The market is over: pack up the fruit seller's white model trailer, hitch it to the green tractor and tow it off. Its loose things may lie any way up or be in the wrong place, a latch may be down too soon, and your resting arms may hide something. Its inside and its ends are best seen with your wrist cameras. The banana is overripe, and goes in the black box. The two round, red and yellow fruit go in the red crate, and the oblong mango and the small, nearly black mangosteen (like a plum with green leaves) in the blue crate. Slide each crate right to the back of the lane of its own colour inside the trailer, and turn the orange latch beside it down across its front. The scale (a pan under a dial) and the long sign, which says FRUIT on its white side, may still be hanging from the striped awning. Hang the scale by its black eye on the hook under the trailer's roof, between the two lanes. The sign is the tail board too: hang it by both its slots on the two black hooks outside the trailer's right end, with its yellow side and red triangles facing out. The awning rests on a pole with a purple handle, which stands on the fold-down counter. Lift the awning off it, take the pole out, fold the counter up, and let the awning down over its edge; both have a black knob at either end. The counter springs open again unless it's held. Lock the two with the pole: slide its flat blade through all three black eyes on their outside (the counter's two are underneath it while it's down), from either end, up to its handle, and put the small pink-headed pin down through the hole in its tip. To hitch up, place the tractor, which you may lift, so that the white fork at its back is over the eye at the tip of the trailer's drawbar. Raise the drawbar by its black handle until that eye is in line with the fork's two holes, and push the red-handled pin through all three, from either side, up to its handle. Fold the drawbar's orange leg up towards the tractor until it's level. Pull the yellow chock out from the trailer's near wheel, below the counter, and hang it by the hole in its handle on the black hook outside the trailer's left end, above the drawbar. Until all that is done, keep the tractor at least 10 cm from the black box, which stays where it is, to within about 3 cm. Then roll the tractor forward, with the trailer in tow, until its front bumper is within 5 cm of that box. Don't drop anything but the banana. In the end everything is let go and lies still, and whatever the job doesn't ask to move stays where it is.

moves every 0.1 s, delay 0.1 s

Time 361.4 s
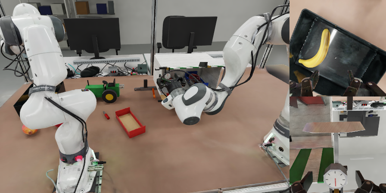C533 R534600468482483597402502482084e633531416 L320637512499600501561501421059e392534422

R498503500497498500500
R498502500497498500500
R498502500497498500500
R498502500497498500500
R498502500497498500500
R498502500497498500500
hold
R501499501
R502497502
R503496501
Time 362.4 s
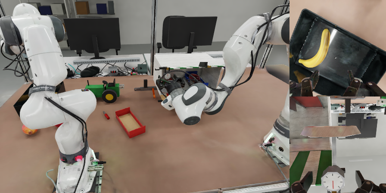C533 R532602468480485597402502480084e633531416 L320637512499600501561501421059e392534422

R503496501
R503496500
R503496500
R503497500
R503497500
R503498500
R503499500
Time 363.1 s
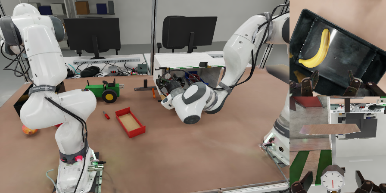C533 R532601468480485597402501480084e633531416 L320637512499600501561501421059e392534422

R503500500
R503500500
R503500500
R503500500
R502500500
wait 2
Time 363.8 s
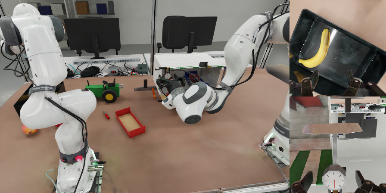C533 R533601468480485597402502480084e634530416 L320637512499600501561501421059e392534422

hold
hold
R500500500500501500460
R500500500500501500460
R500500500500501500460
R500500500500501500460
